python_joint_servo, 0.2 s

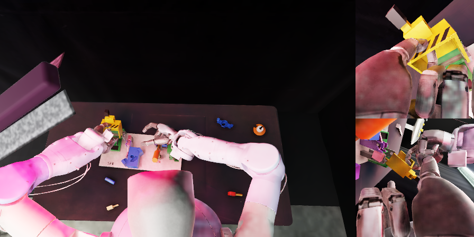R joints 92 -25 -29 86 -21 -20 2, 452 100 140, -19 89 -42, -89 2 45, 67, tips -60 -50 201, -58 -130 203, -28 -74 101, -8 -76 93, 11 -84 84. L joints 124 -50 -59 101 102 -34 11, 519 268 145, 88 -34 -34, -38 -6 -92, 4, tips -41 89 189, -42 101 189, -28 79 96, -7 80 91, 12 87 82. Camera 74 -35 1201, 41 -1 -91, -3 -100 0
right.servo_j([1.601, -0.443, -0.508, 1.509, -0.358, -0.350, 0.040])
right.gripper.move(0.067)
right.move_thumb(-0.060, -0.050, 0.201)
right.move_index(-0.058, -0.130, 0.203)
right.move_middle(-0.028, -0.074, 0.101)
right.move_ring(-0.008, -0.076, 0.093)
right.move_little(0.011, -0.084, 0.084)
left.servo_j([2.165, -0.878, -1.024, 1.758, 1.786, -0.587, 0.184])
left.gripper.move(0.004)
left.move_thumb(-0.041, 0.089, 0.189)
left.move_index(-0.042, 0.101, 0.189)
left.move_middle(-0.028, 0.079, 0.096)
left.move_ring(-0.007, 0.080, 0.091)
left.move_little(0.012, 0.087, 0.082)

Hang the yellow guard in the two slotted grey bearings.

right.gripper.move(0.070)
right.move_thumb(-0.060, -0.051, 0.201)
right.move_index(-0.057, -0.130, 0.203)
left.servo_j([2.158, -0.878, -1.026, 1.759, 1.784, -0.580, 0.189])
left.gripper.move(0.000)
